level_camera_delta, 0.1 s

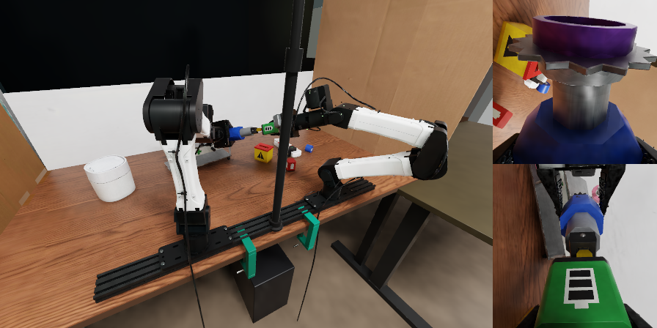R 100 267 713, -84 35 42, -13 -88 47, 40. L -61 322 785, 51 34 79, -12 -88 45, 54. Camera 528, 0 51 86, 100 0 0

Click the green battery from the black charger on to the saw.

R499495496501498502487 L500500500500500500487
